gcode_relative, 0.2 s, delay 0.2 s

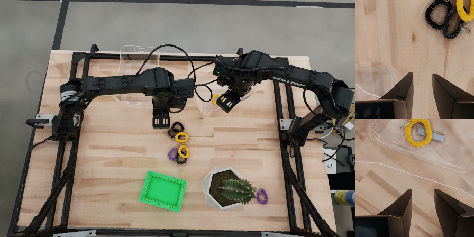R 127 -207 142, -1 -3 -100, 72 -69 1, 21. L 76 76 133, 0 2 -100, -100 -3 0, 18. Camera -214 21 981, 29 -1 -96, 1 -100 1

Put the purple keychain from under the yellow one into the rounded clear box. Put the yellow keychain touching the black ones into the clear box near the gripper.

T1 G91 G1 X-34.5 Y-18.0 Z-4.0 A0.1 B0.3 C18.8 S22.1
T2 G91 G1 X-32.4 Y-25.6 Z-22.8 A-0.1 B-0.2 C1.0 S17.8
